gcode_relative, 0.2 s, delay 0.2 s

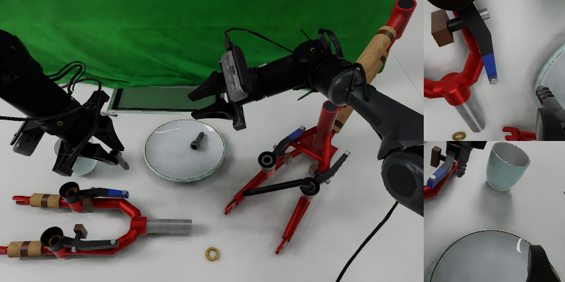R 470 53 148, -3 90 -44, 92 19 34, 34. L 366 196 126, 13 -42 -90, 94 -24 25, 21. Camera 33 40 536, 67 -3 -75, 0 -100 3

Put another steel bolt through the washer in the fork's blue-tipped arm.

T1 G91 G1 X0.0 Y0.0 Z0.0 A0.0 B0.0 C0.0 S34.0
T2 G91 G1 X-8.1 Y25.3 Z2.7 A5.9 B0.3 C11.7 S9.0
